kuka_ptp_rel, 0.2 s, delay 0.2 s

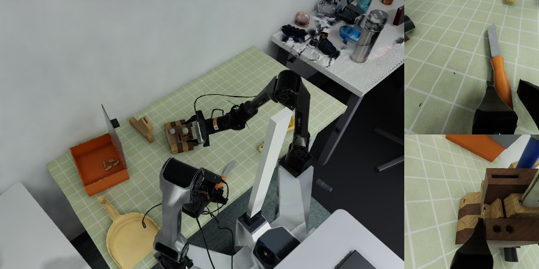R joints 33 103 -38 -13 -31 -35, 346 -36 91, 64 56 -52, 75 -33 57, 64. L joints -68 102 -11 3 -48 1, 112 13 24, 26 -72 -64, -94 -33 -1, 36. Camera -321 443 1147, 47 -39 -79, -64 -77 0

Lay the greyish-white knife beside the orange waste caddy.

R: GRIP(52.6)
L: PTP_REL {A1 1.99, A2 -8.79, A3 0.43, A4 -3.42, A5 5.64, A6 -1.52}
L: GRIP(36.7)
